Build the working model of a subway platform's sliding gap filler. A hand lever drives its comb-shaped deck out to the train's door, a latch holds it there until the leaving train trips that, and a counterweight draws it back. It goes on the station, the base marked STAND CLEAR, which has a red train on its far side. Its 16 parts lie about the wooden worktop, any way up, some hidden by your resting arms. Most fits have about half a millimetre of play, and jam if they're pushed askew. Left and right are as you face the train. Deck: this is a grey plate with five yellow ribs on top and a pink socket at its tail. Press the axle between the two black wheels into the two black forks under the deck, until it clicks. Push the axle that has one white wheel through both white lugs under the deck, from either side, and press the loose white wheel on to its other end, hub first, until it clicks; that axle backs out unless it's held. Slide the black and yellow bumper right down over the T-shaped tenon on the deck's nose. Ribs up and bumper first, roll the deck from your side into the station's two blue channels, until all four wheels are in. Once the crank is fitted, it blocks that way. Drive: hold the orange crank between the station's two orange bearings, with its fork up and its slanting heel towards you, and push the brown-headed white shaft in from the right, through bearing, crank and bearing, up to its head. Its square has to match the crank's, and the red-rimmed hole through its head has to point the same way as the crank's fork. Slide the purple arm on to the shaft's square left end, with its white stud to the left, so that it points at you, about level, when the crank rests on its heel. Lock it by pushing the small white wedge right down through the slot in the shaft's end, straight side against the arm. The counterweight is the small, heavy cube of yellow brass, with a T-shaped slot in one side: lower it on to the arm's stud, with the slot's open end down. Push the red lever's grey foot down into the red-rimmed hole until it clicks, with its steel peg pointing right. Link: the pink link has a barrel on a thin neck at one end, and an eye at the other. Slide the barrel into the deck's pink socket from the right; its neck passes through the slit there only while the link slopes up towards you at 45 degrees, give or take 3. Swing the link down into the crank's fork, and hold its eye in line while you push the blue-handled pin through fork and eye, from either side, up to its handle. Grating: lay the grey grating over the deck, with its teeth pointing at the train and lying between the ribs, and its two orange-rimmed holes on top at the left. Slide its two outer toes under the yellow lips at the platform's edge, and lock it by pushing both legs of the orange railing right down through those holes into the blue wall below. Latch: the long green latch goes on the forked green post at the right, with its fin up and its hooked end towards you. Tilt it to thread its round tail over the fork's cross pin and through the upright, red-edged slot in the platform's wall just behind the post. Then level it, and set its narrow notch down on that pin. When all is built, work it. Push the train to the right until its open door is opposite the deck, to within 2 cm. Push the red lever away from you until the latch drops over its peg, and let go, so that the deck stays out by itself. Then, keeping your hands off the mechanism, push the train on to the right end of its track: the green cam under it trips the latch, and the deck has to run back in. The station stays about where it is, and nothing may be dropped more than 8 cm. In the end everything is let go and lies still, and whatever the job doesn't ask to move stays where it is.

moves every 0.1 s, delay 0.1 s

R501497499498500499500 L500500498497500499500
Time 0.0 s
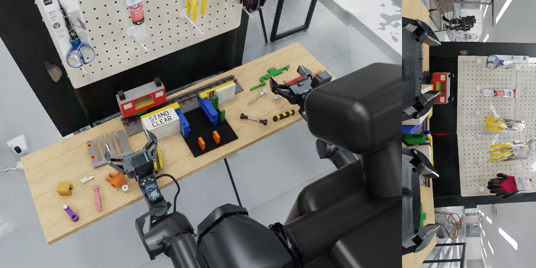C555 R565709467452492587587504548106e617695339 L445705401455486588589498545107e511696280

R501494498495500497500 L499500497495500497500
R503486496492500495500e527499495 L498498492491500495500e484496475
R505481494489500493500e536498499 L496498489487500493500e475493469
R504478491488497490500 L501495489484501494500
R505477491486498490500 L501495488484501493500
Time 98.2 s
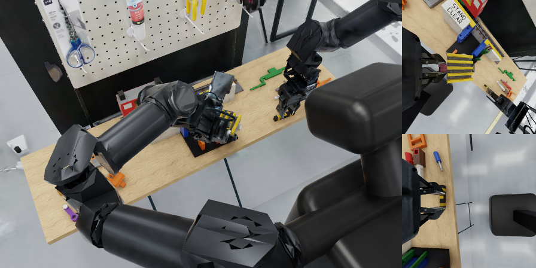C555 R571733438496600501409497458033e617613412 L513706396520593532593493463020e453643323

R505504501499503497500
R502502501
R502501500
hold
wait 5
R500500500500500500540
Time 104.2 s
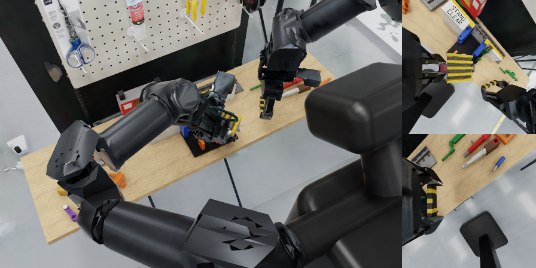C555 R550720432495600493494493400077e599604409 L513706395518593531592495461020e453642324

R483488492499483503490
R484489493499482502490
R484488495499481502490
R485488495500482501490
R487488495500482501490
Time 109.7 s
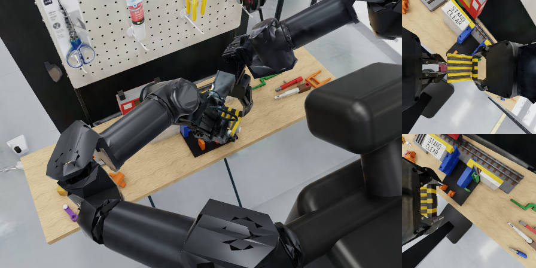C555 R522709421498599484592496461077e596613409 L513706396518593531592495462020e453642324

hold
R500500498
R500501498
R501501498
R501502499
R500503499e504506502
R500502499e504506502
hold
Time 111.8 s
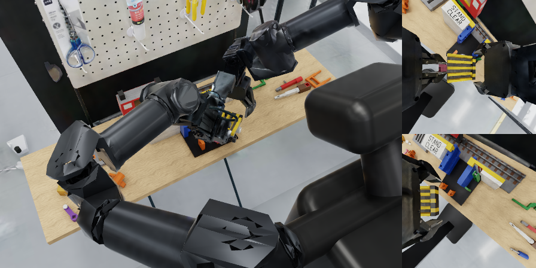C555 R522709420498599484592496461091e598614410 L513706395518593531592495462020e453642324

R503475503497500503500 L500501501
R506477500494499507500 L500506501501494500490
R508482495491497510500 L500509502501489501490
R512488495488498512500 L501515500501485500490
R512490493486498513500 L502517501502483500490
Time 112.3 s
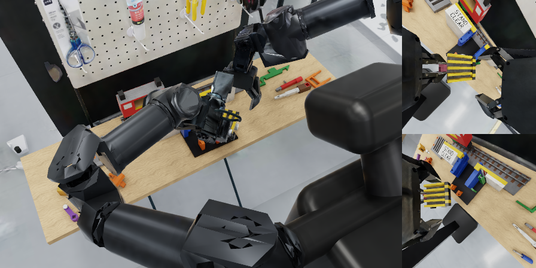C555 R524699418488595473594502466091e606612411 L513708398513592536596498473020e454644323

R513493493486499512500 L502519500502482500490
R512494493486499512500 L503519500502482500490
R512494493485500512500 L503519500502482500490
R512494494485501512500 L505519500502482500490
R512495495485501512500 L505519500502482500490
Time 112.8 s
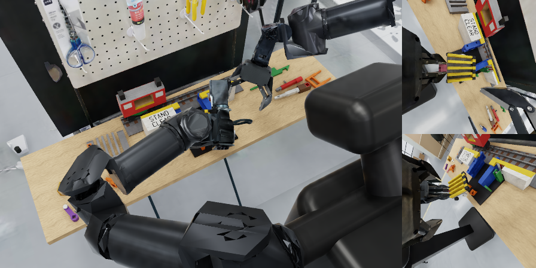C555 R529694413468580449593516467091e620620413 L512715401497590544600500507020e456654320

R512496494485501512500 L505518500502483500490
R512497494485502511500 L504518500502483500490
R511497494484502511500 L504519501502482500490
R511497495484503511500 L504521500502486500490
R511499495485503510500 L505522499501490500490
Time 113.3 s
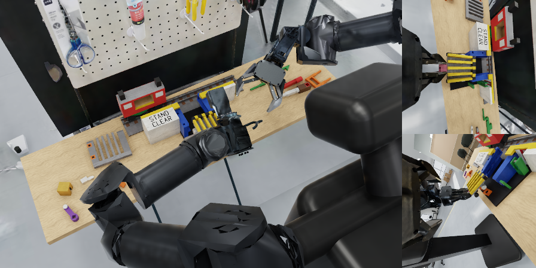C555 R534690409452554431588527460091e627631411 L512723403481587546592500539020e462664318

R511499495484503510500 L502519497500494500490
R510498495484504510500 L502515497
R510500494484504509500 L501509498
R510499495484504509500 L501504498e498496504
R509499495484505509500 L501502498e497494504
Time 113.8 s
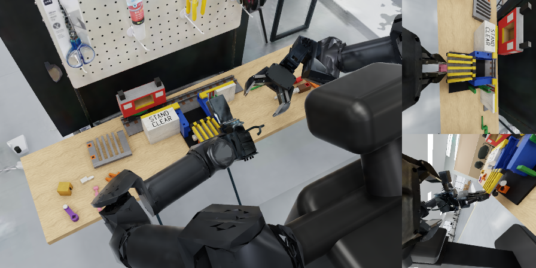C555 R538687407441522423580530448091e630643408 L513729403477586545589499546020e466668318

R509499495483505508500 L501501498
R509500495483504508500 L501501498
R509500496483505508500 L501502499
R507500495483505507500 L500502499
R508499495483505507500 L500502499
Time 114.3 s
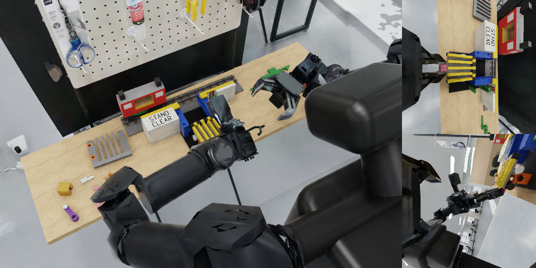C555 R542685405433489427570524433091e633653403 L513729403477586545589500546020e465667319

R508499496483505507500 L500501498
R508500496483505507500 L500501498e497494504
R507499496482506507500 L500501498e497493505
R507499496482506506500 L500502499
R507500497482505505500 L500502499
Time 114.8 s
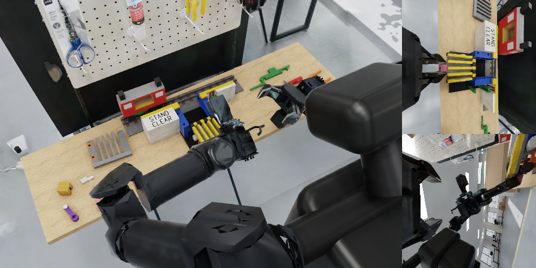C555 R545683404430458442560510421091e636662397 L513729403477586545589499546020e464665320

R508500498483505505500 L500502499
R507500498483506505500e512516482 L501501499
R507500499482506505500e513516481 L501501499
R508501500481506505500 L501501499
R507502499481506504500 L500501498e497494504
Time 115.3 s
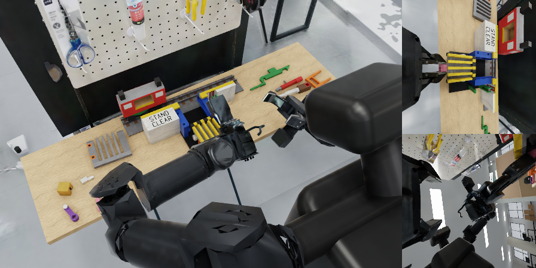C555 R548682404431437466551489415091e640669390 L513729403477586545589500546020e464665320

R507501499482506504500 L500501498e497493505
R507501500482505503500 L500501498
R504501500489503502500
R502501499497501500500e505505492
Re503503495
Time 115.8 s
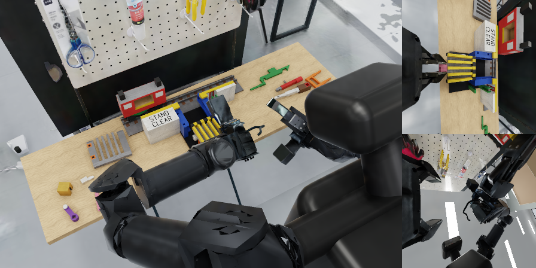C555 R551682404433427489546470416091e644672384 L513729403477586545589500546020e464663321

R502501501
hold
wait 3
R502500502492502501500
R504500504484504503500
R505501502482505503500
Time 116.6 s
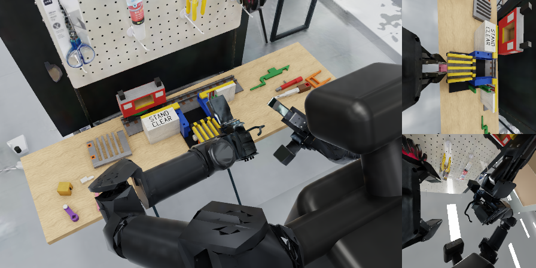C555 R551682405433426497544464418091e646673382 L513729403477586545589499546020e463663321

R505502501482505503500
R505502501481505503500e512507482
R505502502481505502500e512507481 Le499494505
R506503502481504502500 Le498493505
R506503502481504502500
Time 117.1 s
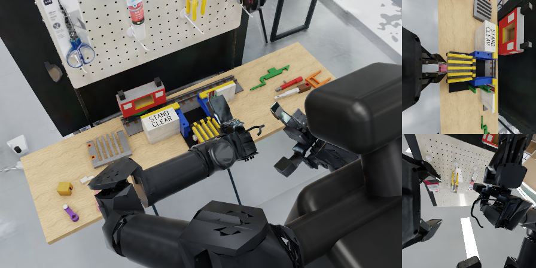C555 R553683407438427528539440430091e650676375 L513729403477586545589499546020e463662322

R505502502482504502500
R504503503482504502500
R504503503482504502500
R504502503482504503500e508502486
R504503504481503502500e508502487
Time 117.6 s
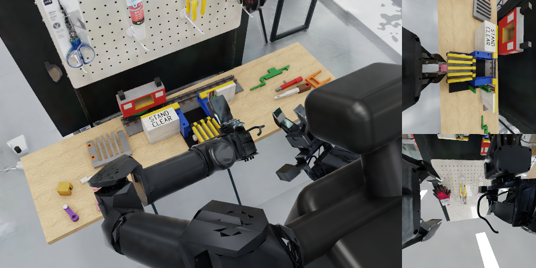C555 R556685409444439556537421451091e655676370 L513729403477586545589499546020e463661322

R504505504481503502500 Le499494505
R503504504482503502500 Le498493506
R503503505481503502500
R503503505481503502500
R503503505482503502500
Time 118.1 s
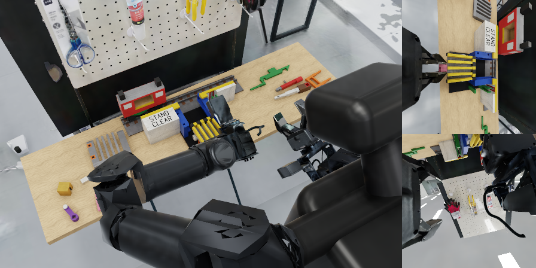C555 R557687412449461577538410480091e658676366 L513729403477586545589499546020e462660324

R503504506482502503500
R502504507482502503500
R502504507482502502500
R502503507482502503500 Le499494505
R502503508482502503500 Le499493506
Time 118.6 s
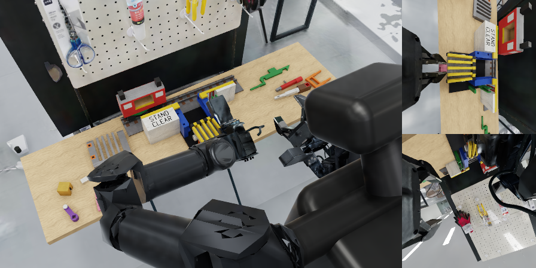C555 R558691415453489588541409510091e660676363 L513729403477586545589499546020e462659324

R502504508482502503500
R501504508482502504500
R501504509482501504500
R501504510482501504500
R502504511483502504500
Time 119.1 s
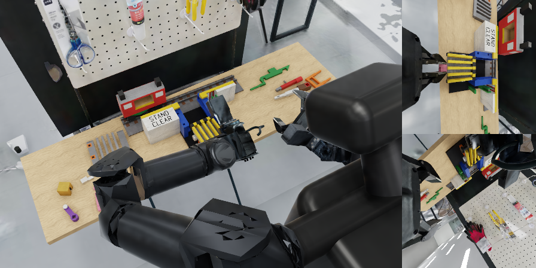C555 R558695419455518587546420540091e661676361 L513729403477586545589499546020e462657325

R501505511483502504500
R500505511482502504500 Le500494505
R500505513483502505500 Le500493506
R499504514483502506500
R501507514482502505500
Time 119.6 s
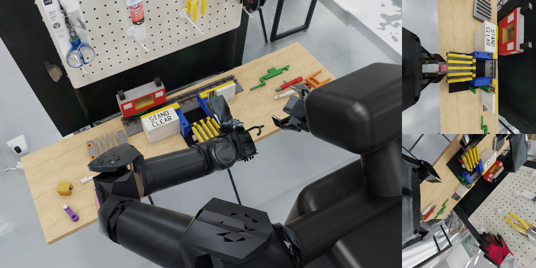C555 R558700424454544577551442563091e658679359 L513729403477586545589499546020e461656326

R500506515483502506500
R499506517484502506500
R499507517483502506500
R498506518484502507500
R498505517486502506500 Le500494505
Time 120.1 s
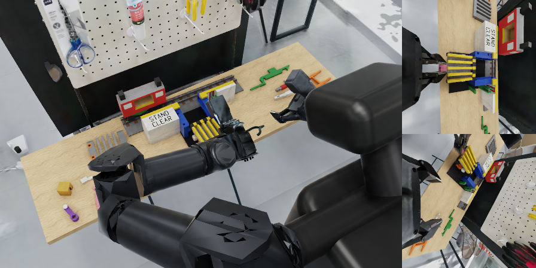C555 R558706429450562560556471578091e651683360 L513729403477586545589499546020e461656326

R499504513490501504500 Le500494506
R498502511493501504500
R499503509493501504500
R499503508493501503500
R499503508494501503500
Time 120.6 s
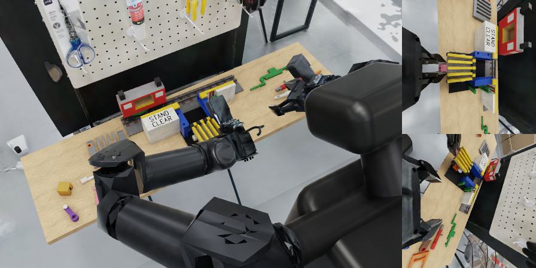C555 R557709434446568548558489581091e646684363 L513729403477586545589499546020e461654327

R498501506496501503500e500496508
R499502506495501502500e501495509
R502503509495500501500 Le500494505
R500500507497500501500 Le500494505
R500499504
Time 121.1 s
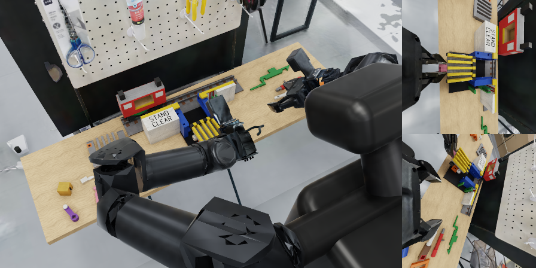C555 R557710436443571542559499581091e645683367 L513729403477586545589499546020e461653328

hold
hold
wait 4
L500501503502500501490
L499502506504500502490
L498501507505501503490
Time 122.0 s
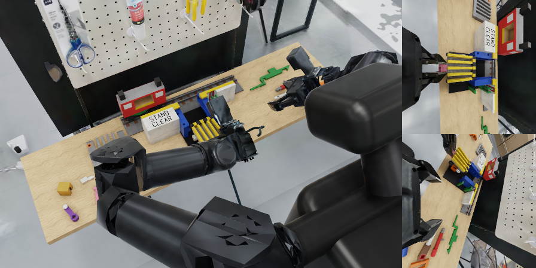C555 R557710437443571542559500581091e645683367 L513729403476585546589500546020e461653328

L497499509505501502490
L497498511505500502490
L498497508504499502490
L498497509
L495496511
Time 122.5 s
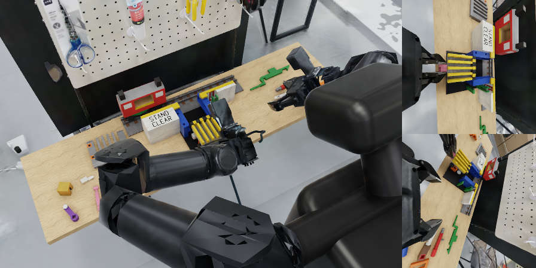C555 R557710437443571542559500581091e645683367 L512731404474582550589501545020e462654329

L500500500500500500490
L500500500
hold
L500498504
L500496505
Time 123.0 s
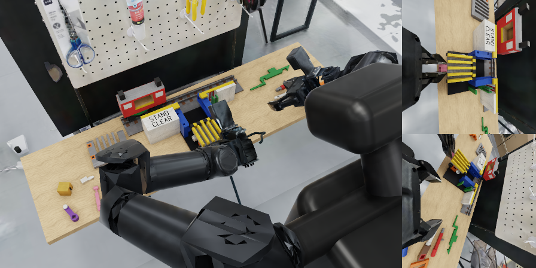C555 R557710437443571542559500581091e645683367 L512732404474583549589501545020e462654329

L500496504
L501494503
L502492501503500500490
L502491501504500500490
L502492499503500500490
L502494500
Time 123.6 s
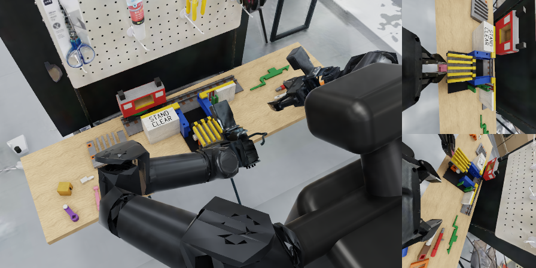C555 R557710437443571542559500581091e645683367 L513730403474582551589500545020e462654328

L501496502
L499497504
L499497504
L499497504
L499497504
L499497504
L500497503
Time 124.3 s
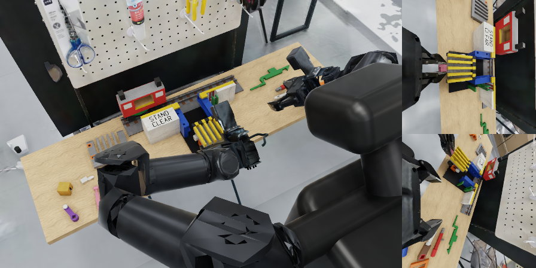C555 R557710437443571542559500581091e645683367 L514730402474582552590500545020e462654328

L500498502
L500499502
L500499501
hold
L501498501
L501498501
L500498501
hold
hold
L501499501
L501499501
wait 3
L499499503
L497499505
L496500507
L496499508
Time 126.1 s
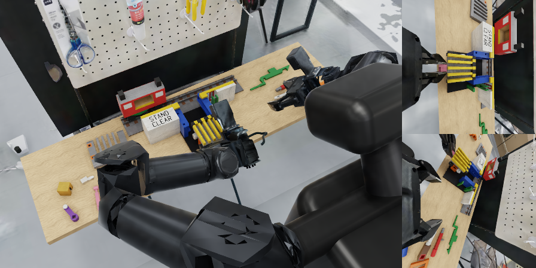C555 R557710437443571542559500581091e645683367 L513730404474581552589500545020e462654328

L496498508
L496498508
L496498508
L496498508
L496498508
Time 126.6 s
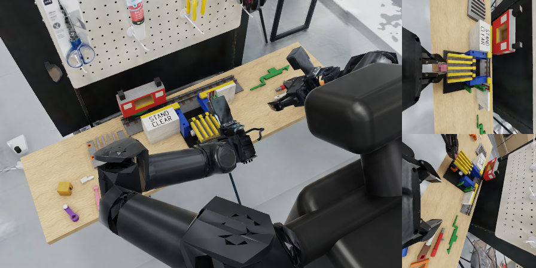C555 R557710437443571542559500581091e645683367 L511730407474581552589500545020e462654329

L496498508
L496498508
L496499508
L496499507
L497498507
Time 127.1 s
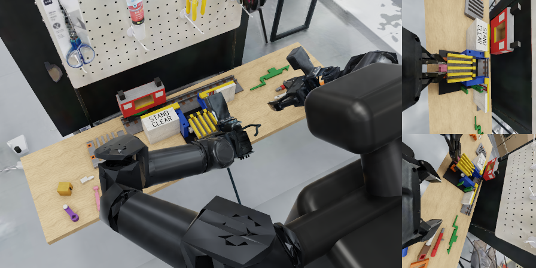C555 R557710437443571542559500581091e645683367 L510730410474581552589500545020e463653330

L497498508
L496498509
L496498508
L497498508
L497498508
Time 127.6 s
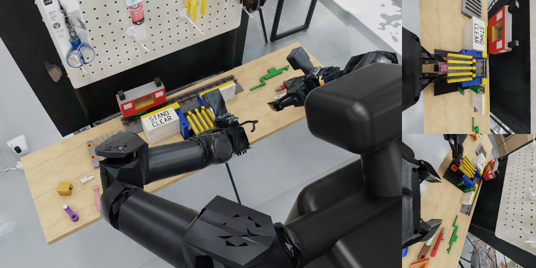C555 R557710437443571542559500581091e645683367 L508730413474581552589500545020e463652331

L496498508
L496498508
L496498508
L497498506
L497498507
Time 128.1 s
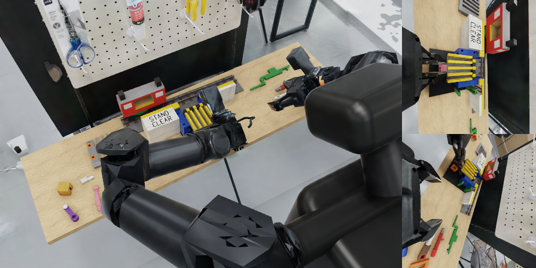C555 R557710437443571542559500581091e645683367 L506730416474581552589500545020e464651332

L497498508
L496498508
L496498508
L497498506
L497498507
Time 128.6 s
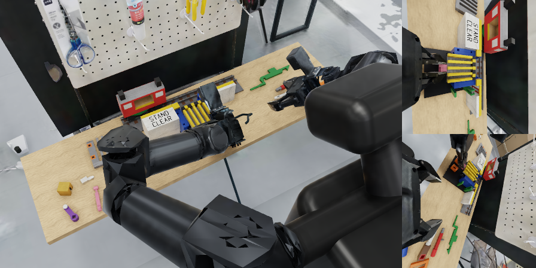C555 R557710437443571542559500581091e645683367 L505730419474581552589500545020e464651333

L497498507
L496498508
L497498507
L497498507
L496498508
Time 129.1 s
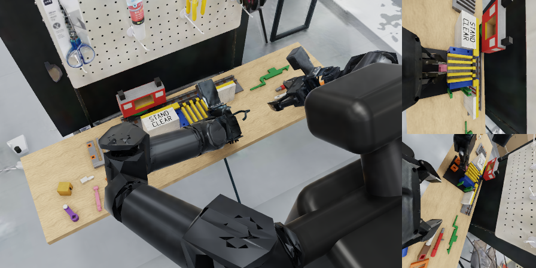C555 R557710437443571542559500581091e645683367 L503730422474581552589500545020e465650335

L496498509
L496498508
L498498505
L499498503
L500498502
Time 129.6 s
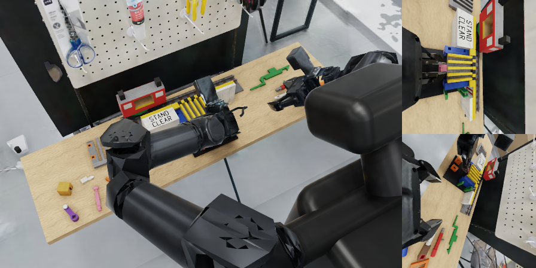C555 R557710437443571542559500581091e645683367 L502730425474581552589500545020e466650336

L500498502
L500498502
L500498501
L500499501
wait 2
L500499501501499500514
L500499501501499500508
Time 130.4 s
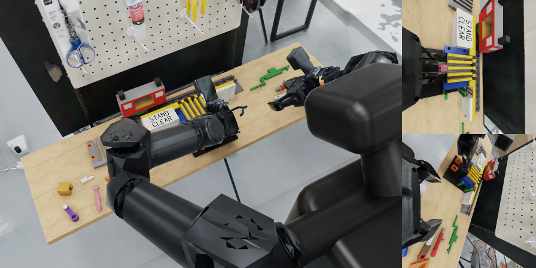C555 R557710437443571542559500581091e645683367 L502729425474581552589500545020e466650336

L500500500500500500506
L500502498
L500502498
L500501498
R498500496503500502500 L501497496
R496500493505500504500 L502494494
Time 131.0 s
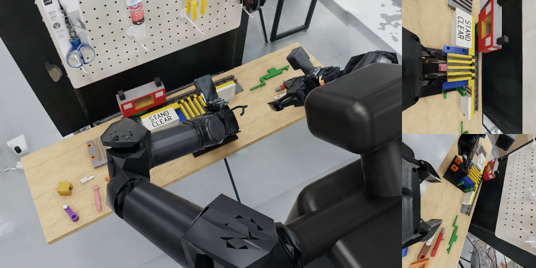C555 R556710437442570543559499581091e646683366 L502729425474581553589499545028e466649336

R494505484508499505500 L499488489499499499500
R491506479512499507500 L496484485499497499500
R490510472512498508500 L484488482498495497500
R491511471511498508500 L475494480496493495500
R495511477507499505500 L475498485496494497500
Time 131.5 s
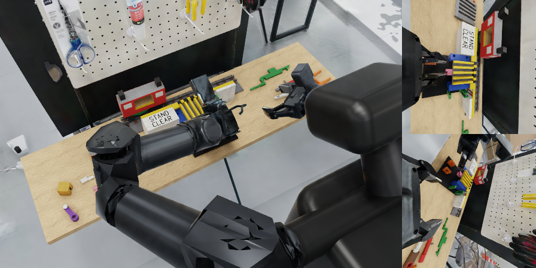C555 R551708431433549555559490580091e653684353 L499724418474583549587498550028e460647331

R496511480506499504500 L476500487497495497500
R494506483509499505500 L472502484496493496500
R493509479509498506500 L466504482495492496500
R496509486504499503500 L480502489497496497500e492503485
R496509486504499502500 L479502489497495497500e493504484
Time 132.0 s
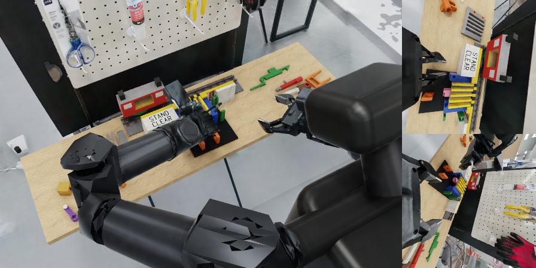C555 R547710423427532561559484579091e658683343 L486724411475588540581496559028e453645323

R492501486509499506500 L473505483496493496500
R492507481508499507500 L465506480495491496500
R496508487504500503500 L479504488497495497500
R495507488505500503500 L479504489497495497500
R492502486509499506500 L474505483495493496500
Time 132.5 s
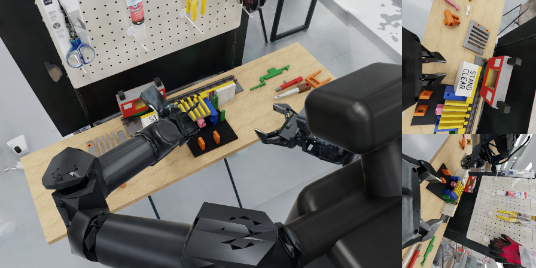C555 R544710417425517564560478577091e657683338 L474725405477592532574495567028e449644315

R491507482508499506500 L465505481495492496500
R495506489504500503500 L479503489497495497500
R494504489505499504500 L477501489497495498500
R492500486509499507500 L473502485496494496500
R491506483509499507500 L464503482495491496500e495500485
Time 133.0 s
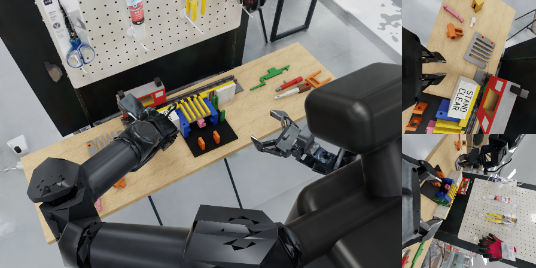C555 R541710411423500564561473574091e654685336 L462727397481595523567495574028e447643310

R494504490505500503500 L478502490497494498500e498503491
R493504491506500503500 L480504488497495497500
R491500487510499507500 L474506483495494495500
R490504485509499507500 L465505481495491496500
R493503492505500504500 L478502489498495498500
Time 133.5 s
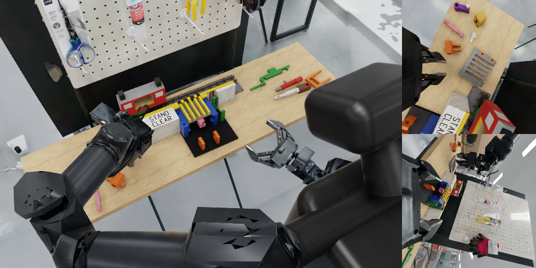C555 R537711404423482562564468570091e648689335 L449729390486598514557496582028e445642306

R494502492505499503500 L482501491498496498500
R494500490507499504500 L481502490497495497500
R493502491506499504500 L478501490497495498500
R494501493504500504500 L483501491498496498500
R495501494504500503500 L487501493498497499500
